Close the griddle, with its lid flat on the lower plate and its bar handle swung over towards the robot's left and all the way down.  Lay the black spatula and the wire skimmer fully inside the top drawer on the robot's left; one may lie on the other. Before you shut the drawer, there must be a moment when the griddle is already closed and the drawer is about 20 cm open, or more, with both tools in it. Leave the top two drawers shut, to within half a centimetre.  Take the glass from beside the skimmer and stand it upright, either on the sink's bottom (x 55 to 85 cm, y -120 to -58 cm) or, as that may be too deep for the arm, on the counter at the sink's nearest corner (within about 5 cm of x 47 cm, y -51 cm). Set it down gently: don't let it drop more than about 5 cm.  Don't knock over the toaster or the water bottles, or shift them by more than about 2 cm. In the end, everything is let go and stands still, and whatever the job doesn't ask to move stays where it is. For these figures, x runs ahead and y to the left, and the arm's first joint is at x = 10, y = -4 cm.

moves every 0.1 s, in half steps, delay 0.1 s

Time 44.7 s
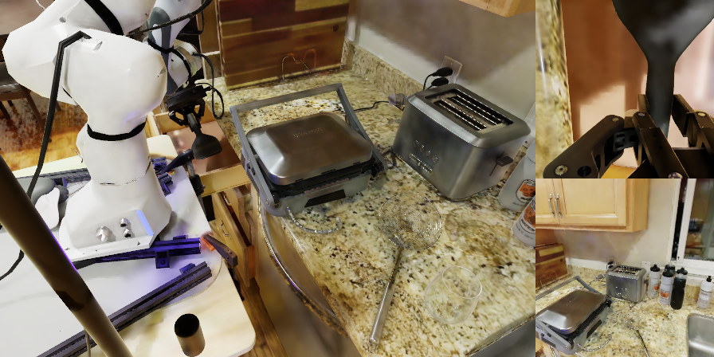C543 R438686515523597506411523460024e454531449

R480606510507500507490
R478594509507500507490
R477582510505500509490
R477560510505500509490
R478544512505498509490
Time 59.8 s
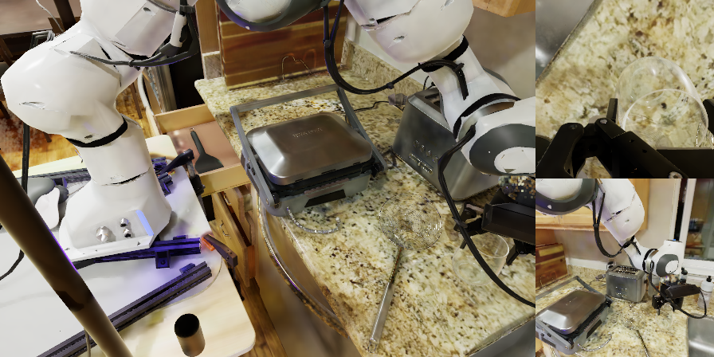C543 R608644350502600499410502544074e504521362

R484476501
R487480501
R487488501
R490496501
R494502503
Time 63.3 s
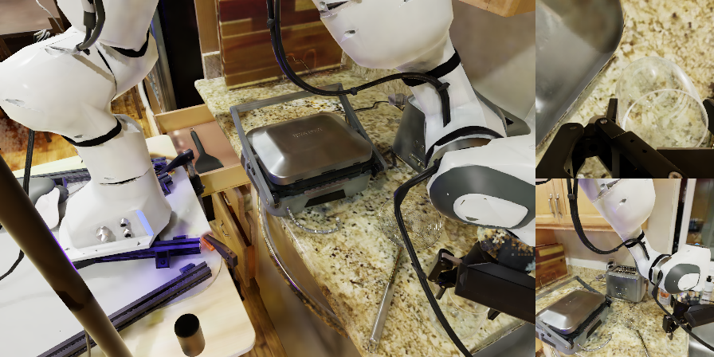C543 R584642321501600500410501544074e493509351

R413486441
R418494445
R420502448
R436518466
R453532481
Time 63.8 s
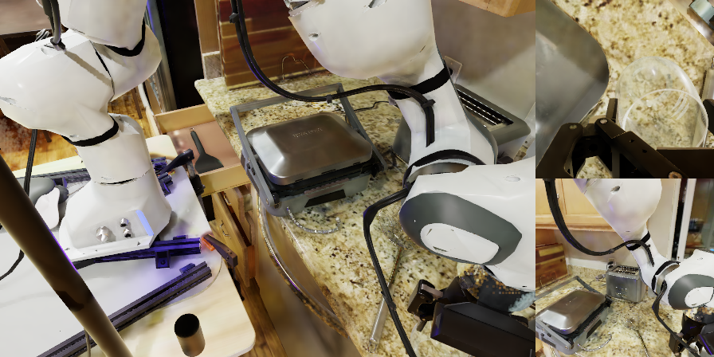C543 R572643308501600500410501544074e488506347

R469528499
R481524506
R488520508
R491518505
R491514505
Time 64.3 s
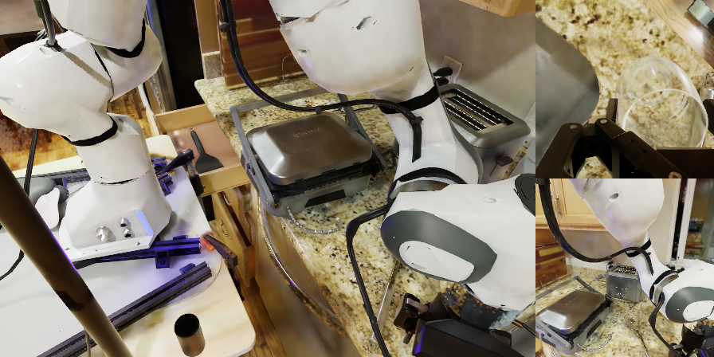C543 R568648306501600500410501544074e488507345

R491510505
R493506504499500501514
R493504504499500501510
R493502504499500501510
R493504504499500501505
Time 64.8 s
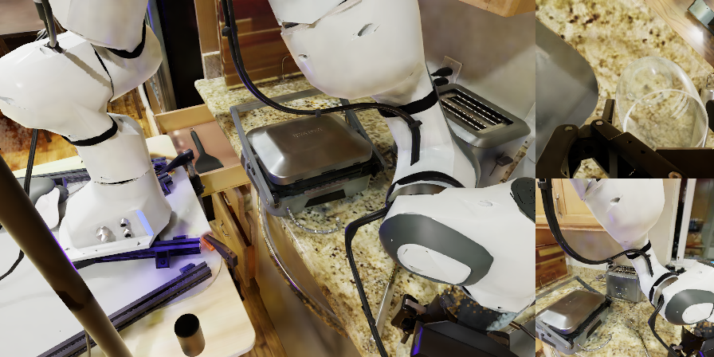C543 R568649306501600500410501544082e488507345

R493474504
R493446504
R494418508
R489398515
R485410546501502504491
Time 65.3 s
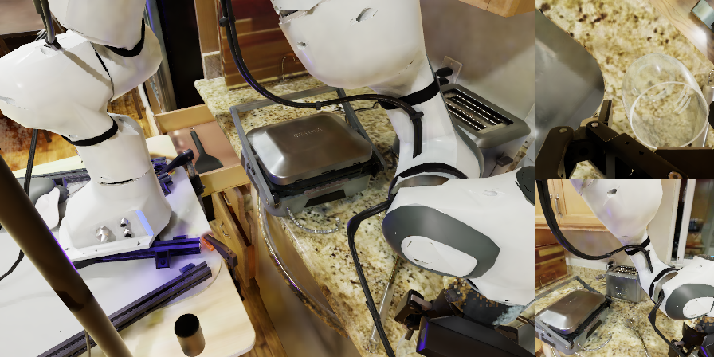C543 R570644306502600499410503544084e487505347

R484430574503502506491
R484460598503502506487
R487480610503504506493
R487492610503504506489
R490496604503504506493
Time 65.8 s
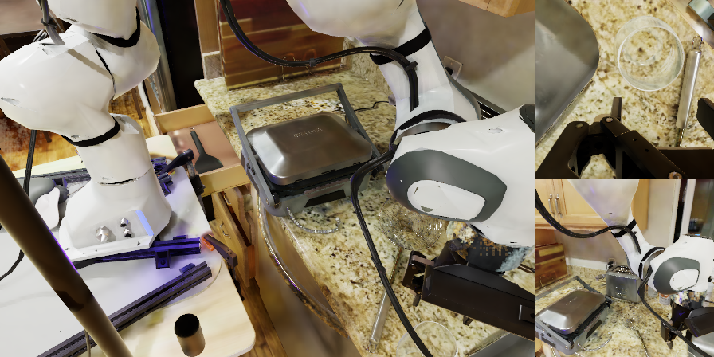C543 R571635318502600499410502543066e483499353

R491504597503504503490
R493510590501504501494
R495522586500506500492
R496532582499506501495
R498544578499504501494
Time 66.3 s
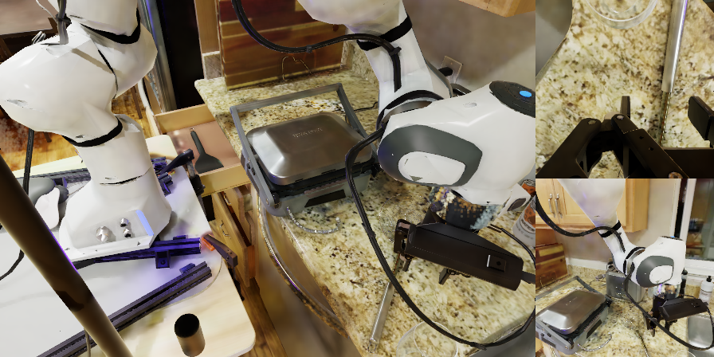C543 R571638336501600501410500543052e484498359

R501554572
R504560564497504500495
R505560553
R505554544
R505536526
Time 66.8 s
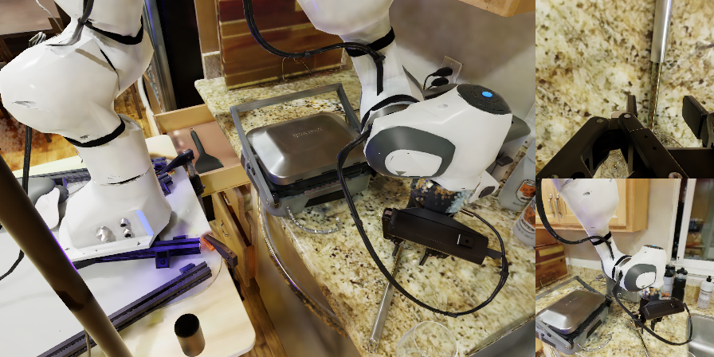C543 R571646350501600501410500544044e488501362

R505528517
R505522512
R505522512
R505522512
R506522513
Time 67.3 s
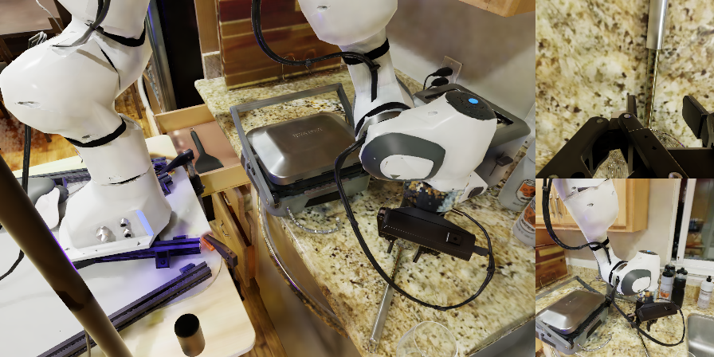C543 R571651355501600501410500544044e491503363

R507520510
R507520510
R508518509
R508514503
R508512500
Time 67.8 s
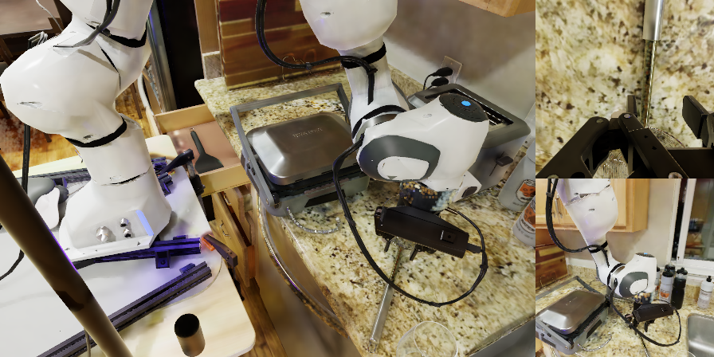C543 R571654358501600501410500544044e492504364

R509508498
R509506495
R509506495
R509506495
R509506498
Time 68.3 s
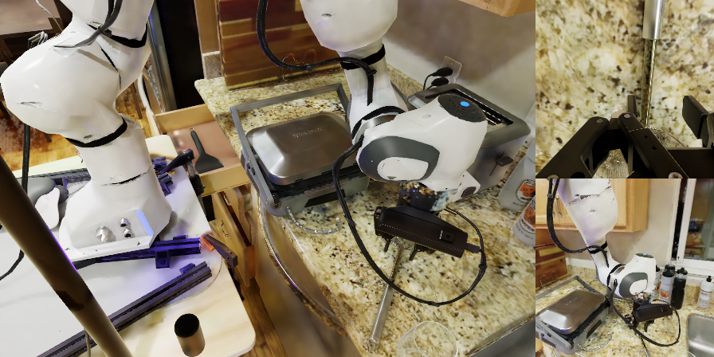C543 R571654358501600500410501544044e493505364

R507506499
R503504500
hold
hold
hold
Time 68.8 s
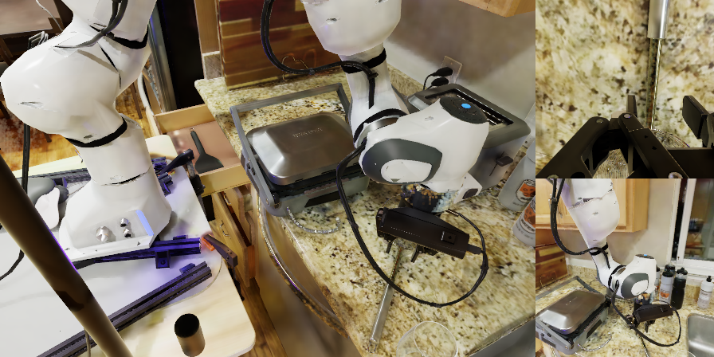C543 R573655358501600500411501545044e494506364

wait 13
R499516499
R500534497
R500548497
R501558499501502501500
R507558499
R516556499
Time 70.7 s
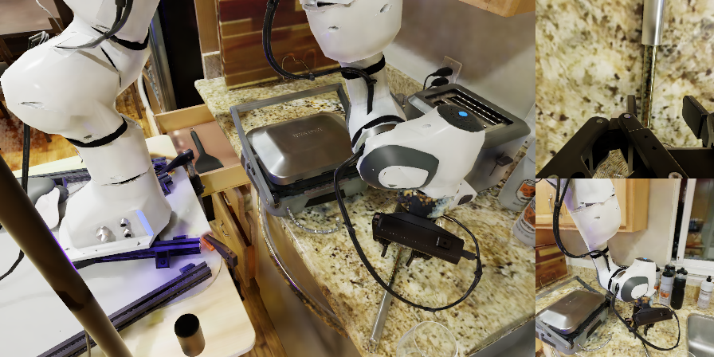C543 R570659357498600500411499545044e495508364

R520546498
R521540500500502494500
R520534501499502493500
R518532499499500493500
R517526501500500494500
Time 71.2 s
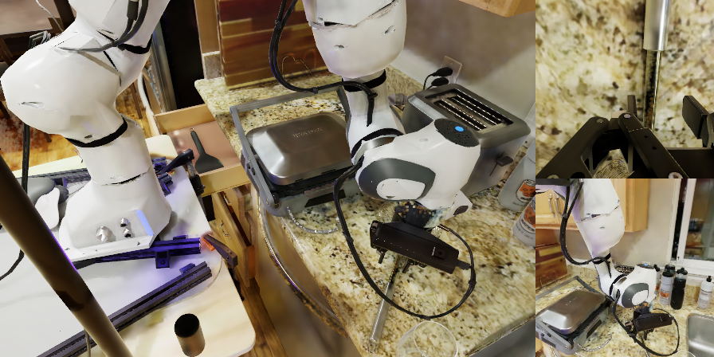C543 R570665357498600500411498545044e498512363

R517522501
R518518499500502494460
R518516499500502494460
R516516499500502494460
R516516499500502494469
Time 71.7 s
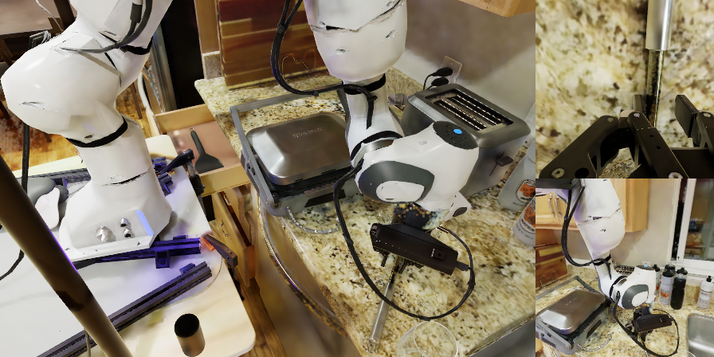C543 R571666357498600500411498545026e499512363

R513516499500500494478
R507512499500500497487
R504512502501500499488
R501512501500500500488
R497484500
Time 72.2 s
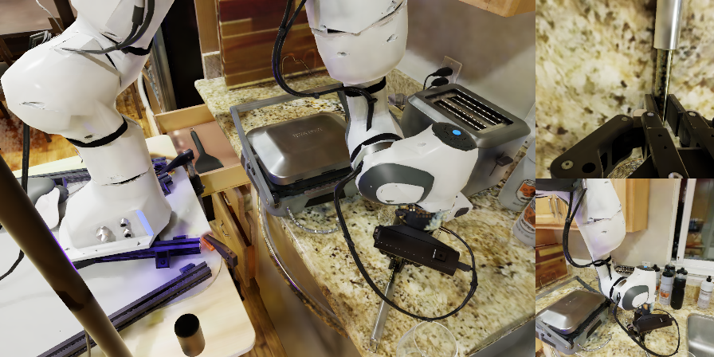C543 R573666357500600500411500546012e499513363

R493458498
R490430498
R486402497
R476382500
R460372504
R449370512
R440374517
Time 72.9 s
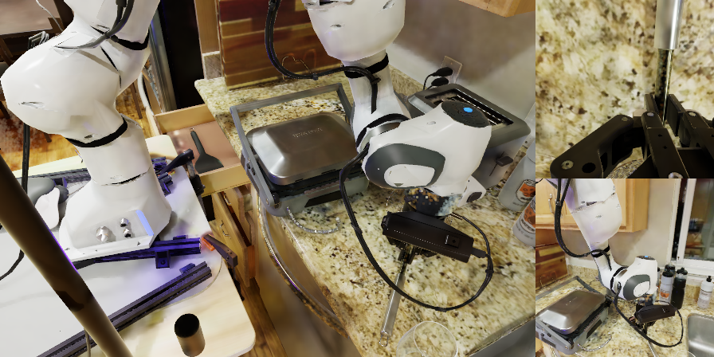C543 R575654356503600498411503545012e494506364

R434378523504500504490
R431382525504500504490
R427386526504500504490
R427386526503500506490
R428386525503498506490
